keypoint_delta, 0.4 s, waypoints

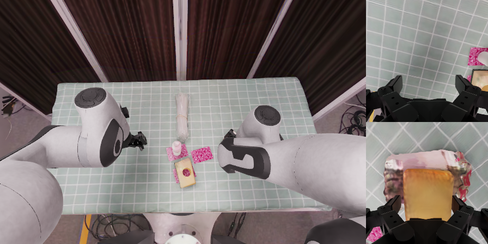R 225 832 242, 0 100 0, 74 0 -67, 81. L -195 728 206, 3 99 -10, 96 0 28, 85. Camera 886, 0 92 40, 100 0 0

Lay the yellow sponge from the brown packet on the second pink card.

R499500500545500460458500539 L477487497494500493502499499
